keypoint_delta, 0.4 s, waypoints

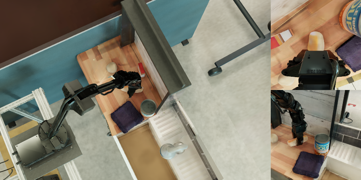R -11 1218 297, -1 100 0, -9 0 -100, 32. Camera 1353, 0 97 23, 100 -1 0

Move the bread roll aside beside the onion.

R492477504498501491500501507
